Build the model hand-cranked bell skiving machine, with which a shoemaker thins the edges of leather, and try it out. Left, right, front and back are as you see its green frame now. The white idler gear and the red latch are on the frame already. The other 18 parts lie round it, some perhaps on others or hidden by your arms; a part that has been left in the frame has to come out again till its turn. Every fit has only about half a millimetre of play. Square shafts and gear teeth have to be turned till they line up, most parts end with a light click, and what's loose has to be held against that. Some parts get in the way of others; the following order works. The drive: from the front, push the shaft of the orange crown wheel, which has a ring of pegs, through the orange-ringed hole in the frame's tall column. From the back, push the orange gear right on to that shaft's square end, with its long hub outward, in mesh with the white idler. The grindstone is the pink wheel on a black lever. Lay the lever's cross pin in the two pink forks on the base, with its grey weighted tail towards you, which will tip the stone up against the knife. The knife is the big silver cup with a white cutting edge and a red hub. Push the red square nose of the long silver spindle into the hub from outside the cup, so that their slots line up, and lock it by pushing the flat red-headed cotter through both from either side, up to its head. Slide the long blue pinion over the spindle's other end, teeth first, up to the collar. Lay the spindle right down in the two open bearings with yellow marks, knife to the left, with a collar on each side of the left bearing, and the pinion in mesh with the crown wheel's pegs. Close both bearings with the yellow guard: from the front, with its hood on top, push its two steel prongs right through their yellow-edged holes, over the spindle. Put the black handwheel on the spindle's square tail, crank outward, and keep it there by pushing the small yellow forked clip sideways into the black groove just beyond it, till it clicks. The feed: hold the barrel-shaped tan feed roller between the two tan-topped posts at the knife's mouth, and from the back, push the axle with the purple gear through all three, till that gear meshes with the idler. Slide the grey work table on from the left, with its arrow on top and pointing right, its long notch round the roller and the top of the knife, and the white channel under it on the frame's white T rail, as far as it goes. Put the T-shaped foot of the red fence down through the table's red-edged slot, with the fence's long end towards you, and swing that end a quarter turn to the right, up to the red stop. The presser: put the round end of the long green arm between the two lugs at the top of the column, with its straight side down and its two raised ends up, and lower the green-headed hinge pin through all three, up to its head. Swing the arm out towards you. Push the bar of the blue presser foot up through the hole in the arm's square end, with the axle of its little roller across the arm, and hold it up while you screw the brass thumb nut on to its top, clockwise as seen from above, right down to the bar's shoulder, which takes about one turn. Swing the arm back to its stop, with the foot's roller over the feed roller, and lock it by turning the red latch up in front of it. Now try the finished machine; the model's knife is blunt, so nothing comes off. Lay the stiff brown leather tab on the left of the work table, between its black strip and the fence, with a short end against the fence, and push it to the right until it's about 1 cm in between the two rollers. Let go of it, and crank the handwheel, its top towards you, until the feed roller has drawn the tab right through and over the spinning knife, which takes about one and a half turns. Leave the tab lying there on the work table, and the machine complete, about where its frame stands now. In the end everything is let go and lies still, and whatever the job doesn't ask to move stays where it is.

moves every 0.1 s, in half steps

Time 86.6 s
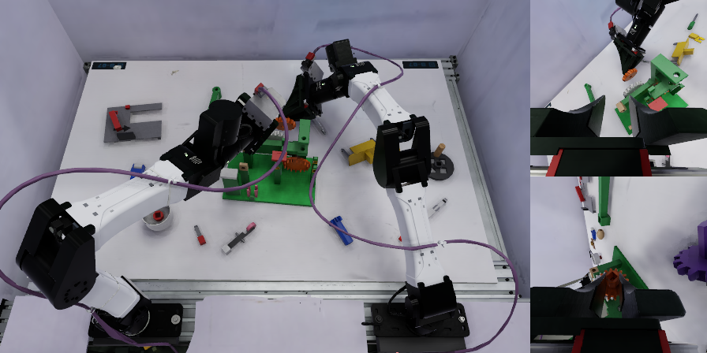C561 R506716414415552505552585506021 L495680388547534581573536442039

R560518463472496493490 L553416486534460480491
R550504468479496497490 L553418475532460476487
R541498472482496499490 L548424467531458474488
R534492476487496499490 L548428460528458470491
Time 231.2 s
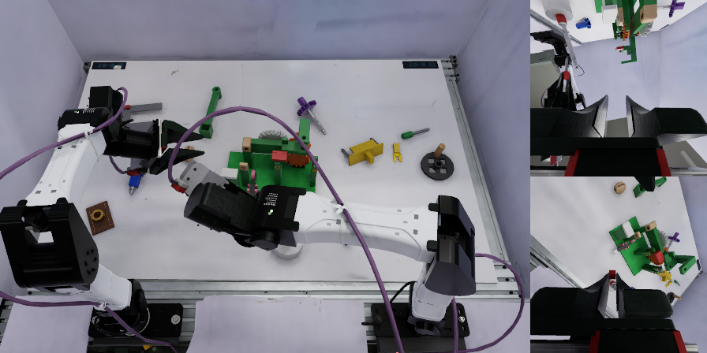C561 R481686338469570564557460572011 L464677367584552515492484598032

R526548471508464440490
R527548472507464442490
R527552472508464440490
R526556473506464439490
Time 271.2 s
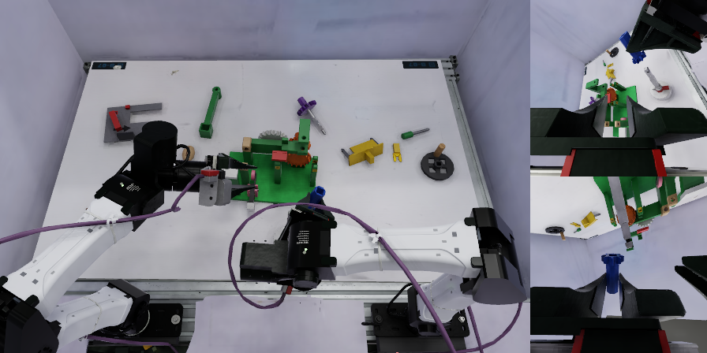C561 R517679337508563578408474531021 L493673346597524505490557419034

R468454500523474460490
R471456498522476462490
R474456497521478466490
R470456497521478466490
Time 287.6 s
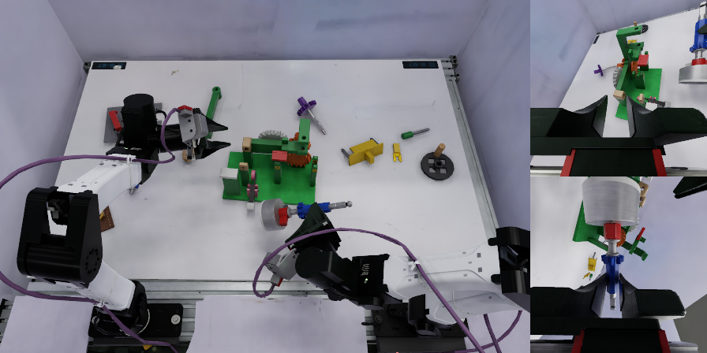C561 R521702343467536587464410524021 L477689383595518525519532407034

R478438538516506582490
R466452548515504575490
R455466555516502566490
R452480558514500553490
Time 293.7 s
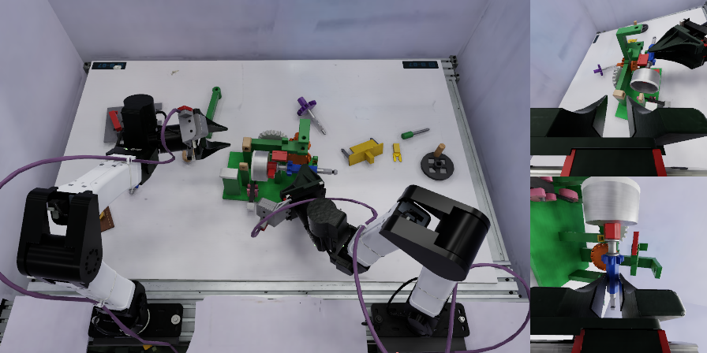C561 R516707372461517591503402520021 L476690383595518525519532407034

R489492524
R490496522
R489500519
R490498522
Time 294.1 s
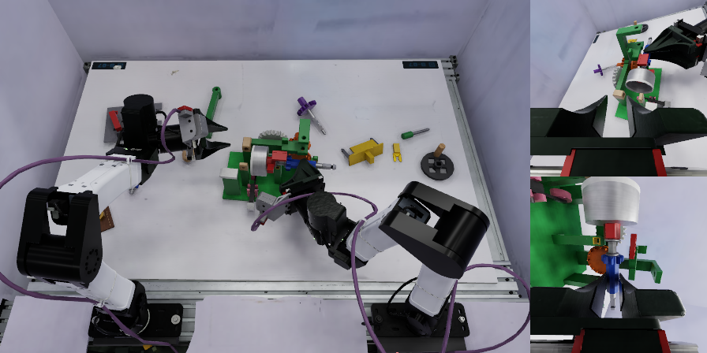C561 R515707375460517590503402520021 L476690383595518525519532407034

R490498517
R493496517
R492496518
R493496521
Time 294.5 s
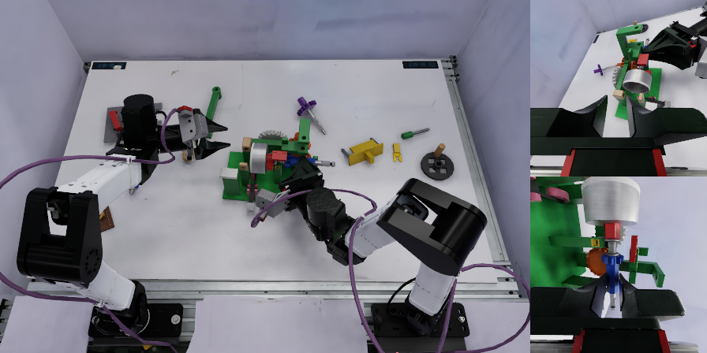C561 R515707377460517590503402520021 L476690383595518525519532407034

R492496518
R491494511
R492494507
R493494505
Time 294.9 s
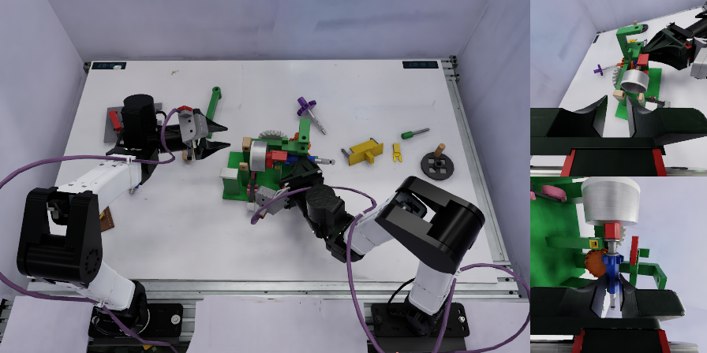C561 R515707378460518590504402521021 L476690383595518525519532407034

R493494505
R494492506
R495494504
R496496503
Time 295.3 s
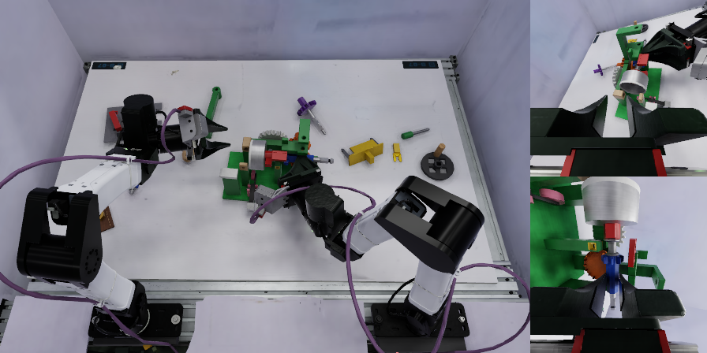C561 R514707378460517590504402520021 L476690383595518525519532407034

hold
hold
hold
hold
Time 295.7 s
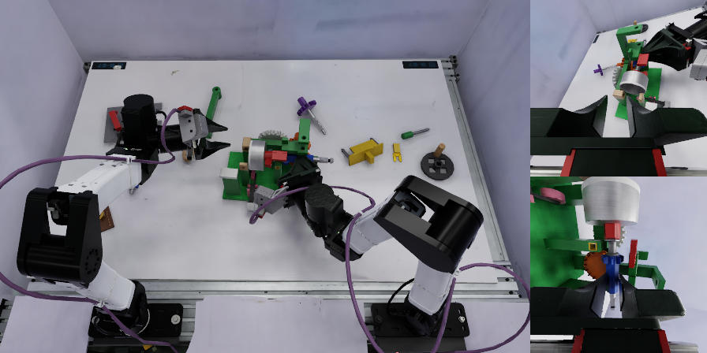C561 R514707379460517590502402520021 L476690383595518525519532407034

hold
R498500503500500504490
R496504507
R497504505
R498502503
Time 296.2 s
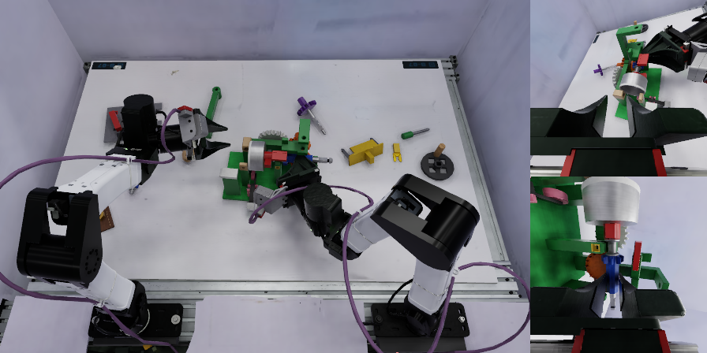C561 R514708379460518590501402521021 L476690383595518525519532407034

R499496502502500505490
R499494502501500507490
R499494502501500507490
R499494502501500507490
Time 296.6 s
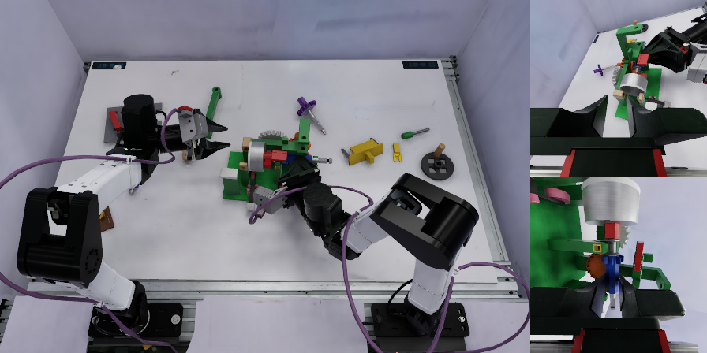C561 R514709379460519590501402521021 L476690383595518525519532407034

R499494502501500507490
R500496500502500505490
R500498500
R500502500
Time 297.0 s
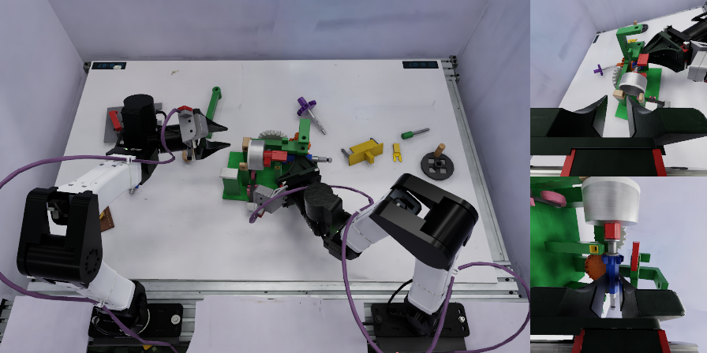C561 R514708379459517590504402520021 L476690383595518525519532407034

R503506499
R503506499
R503506499
R503506499
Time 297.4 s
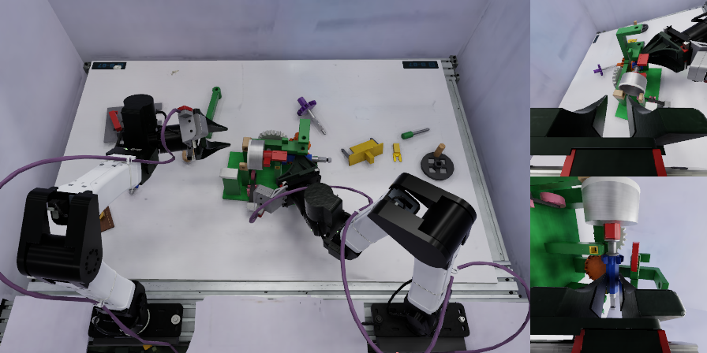C561 R513708380459516590504402520021 L476690383595518525519532407034

R503508499
R503508499
R503510499
R504510497
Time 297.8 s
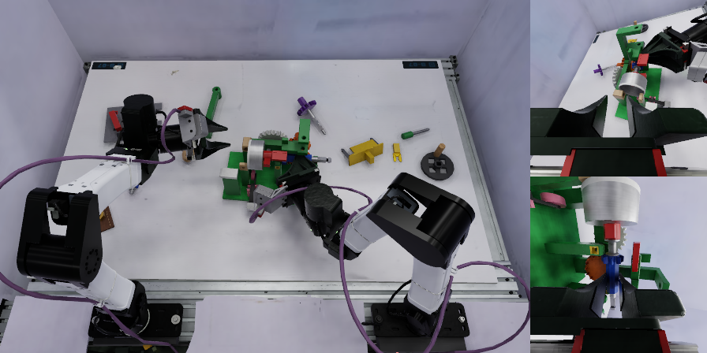C561 R513708380459516590505402520021 L476690383595518525519532407034

R504510497
R502508497
R502510497
R502510497
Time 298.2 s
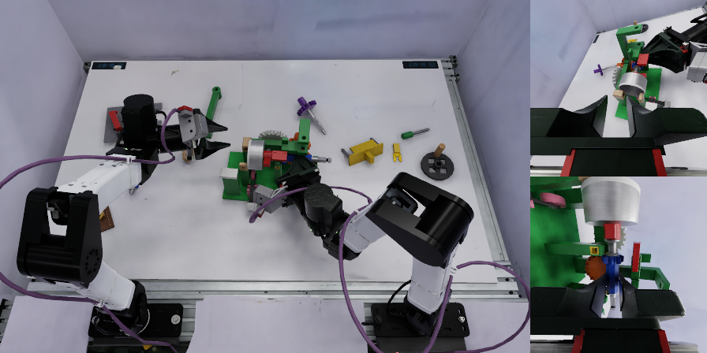C561 R513708380459516590505402519021 L476690383595518525519532407034

R502512497
R502512497
R502514497
R502514497
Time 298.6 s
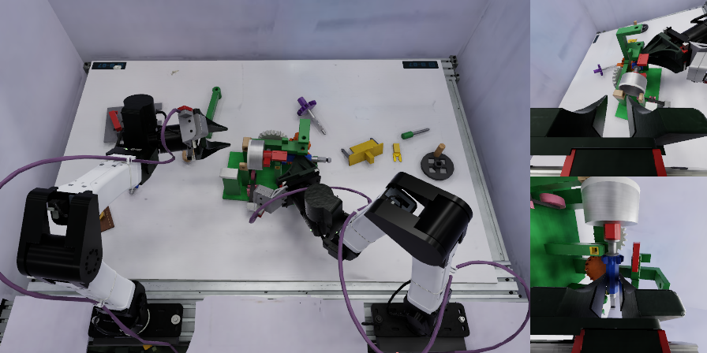C561 R513708380459515590505402519021 L476690383595518525519532407034

R502514497
R504516497
R504516497
R504516497
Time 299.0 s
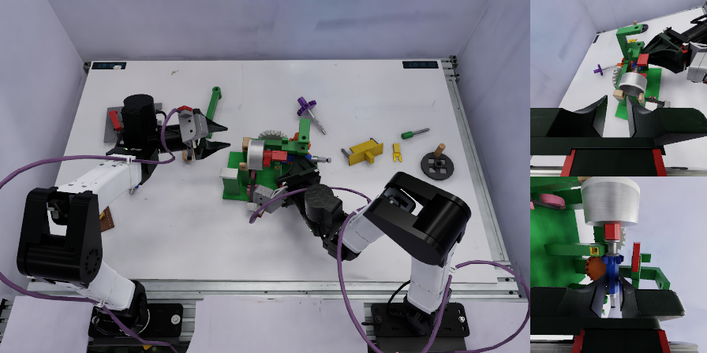C561 R513708380459515590506402519021 L476690383595518525519532407034

R504516497
R504518497
R504518497
R504518497
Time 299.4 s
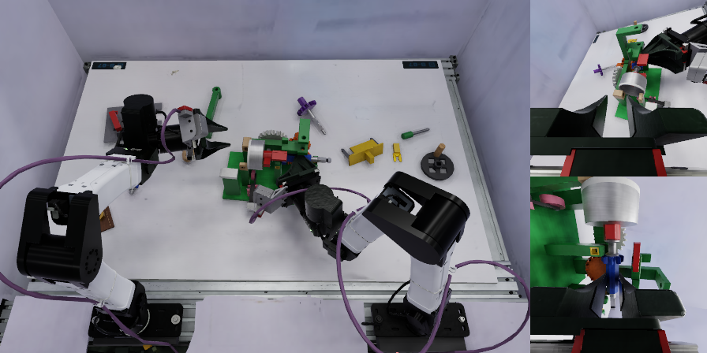C561 R513708380459514590506402518021 L476690383595518525519532407034

R505520496496500495490
R505520496496500495490
R505520496496500495490
R504520497496500495490
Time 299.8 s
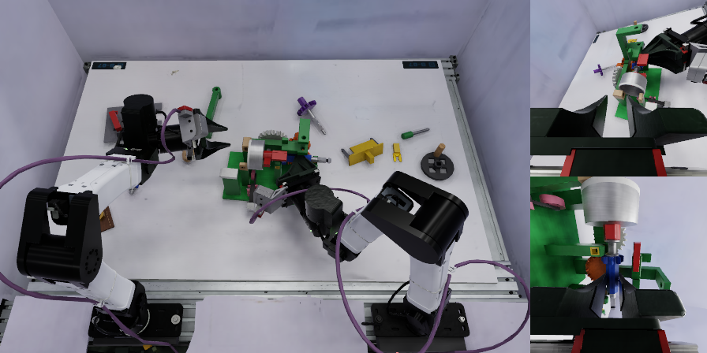C561 R513708380458514590507402518021 L476690383595518525519532407034

R504520497496500495490
R505520496494500494490
R505518496494500494490
R505518496494500494490
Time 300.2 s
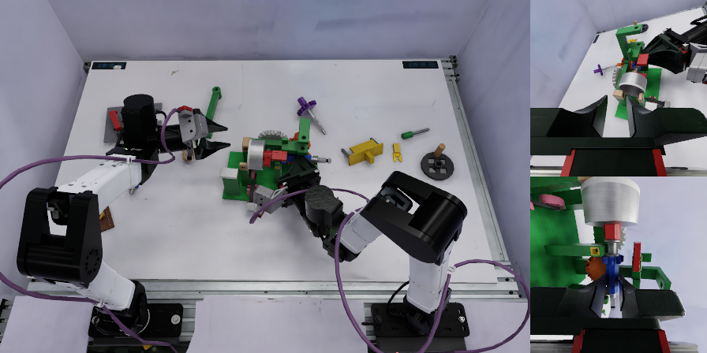C561 R513708380458513590507402518021 L476690383595518525519532407034

R505518496494500494490
R505518496494500494490
R505518496494500494490
R505518496494500494490
R501510498497500496490
R498500499500500500490
R500496496497500496490
R499490493495500493490
R499492493495500493490
R499492493495500493490
R497490494
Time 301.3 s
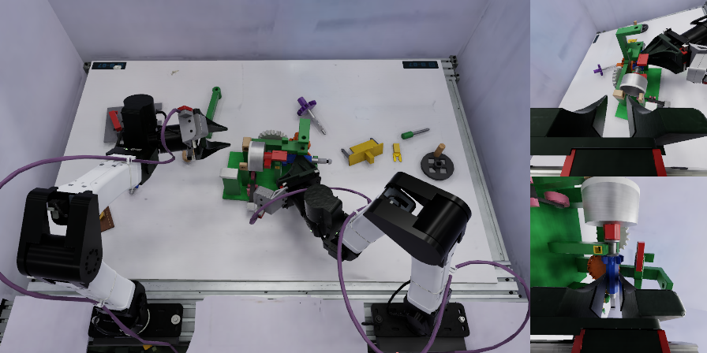C561 R514710379459517590504402520021 L476690383595518525519532407034

R498488495
R497486496
R497486496
R497486496
R497486496
R499488497
R497488496
R497490496
R497490496
R497490496
R497492496
R497492496
R499494497
R499494497
R498496499
R498496499
R498498499
hold
R498498499
R500500500
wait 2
R500502500
hold
R502504501
R502504501
R501504503
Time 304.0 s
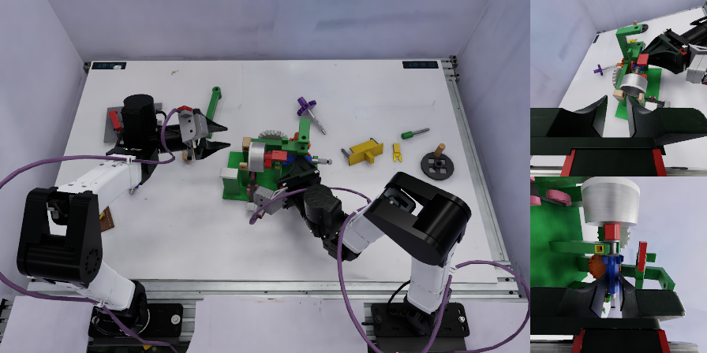C561 R514710379459517590504402520021 L476690383595518525519532407034

R502506501
R503506504
R503506504
R503508502
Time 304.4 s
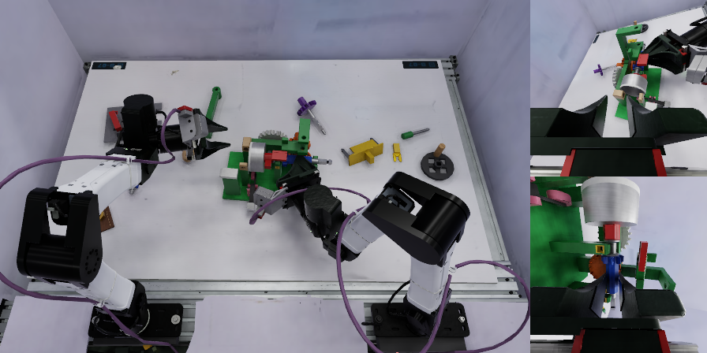C561 R514710379459517590504402520021 L476690383595518525519532407034

R503508502
R502508501
R503508502
R502508501
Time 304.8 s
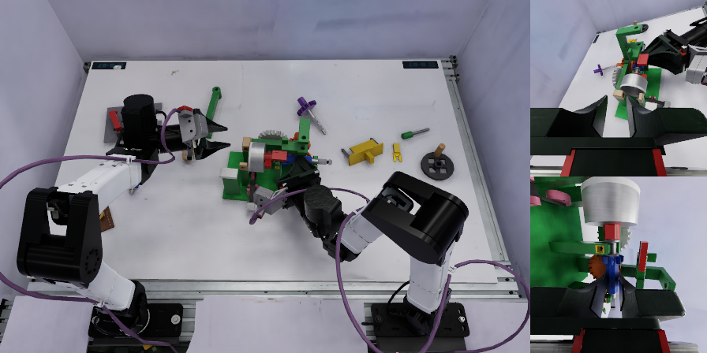C561 R514710379459517590504402520021 L476690383595518525519532407034

R502508501
R502508501
R500508500
R500506500
